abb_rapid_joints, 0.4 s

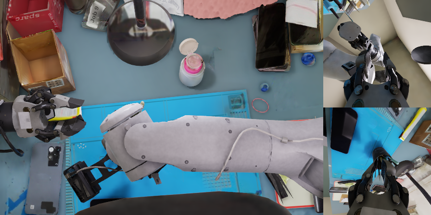R joints -19 -79 5 -100 -36 -34 84, 311 83 150, 10 19 -98, 84 51 19, 18. L joints 73 -55 -78 -84 -46 50 -81, 361 148 254, 0 -100 1, 83 1 56, 30. Camera 189 1 1022, 23 -1 -97, -4 -100 0
T_ROB_R: MoveAbsJ [-19.1,-79.0,5.4,-100.2,-36.5,-34.0,84.1], vmax, fine, tool0;
T_ROB_R: g_MoveTo 17.9;
T_ROB_L: MoveAbsJ [72.9,-54.7,-78.0,-83.6,-46.2,49.9,-81.1], vmax, fine, tool0;
T_ROB_L: g_MoveTo 30.0;

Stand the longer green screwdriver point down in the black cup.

T_ROB_R: MoveAbsJ [-16.2,-79.8,1.3,-98.0,-36.2,-33.5,80.0], vmax, fine, tool0;
T_ROB_R: g_MoveTo 16.9;
T_ROB_L: MoveAbsJ [72.8,-54.3,-77.6,-83.7,-46.5,49.7,-80.8], vmax, fine, tool0;
T_ROB_L: g_MoveTo 29.7;
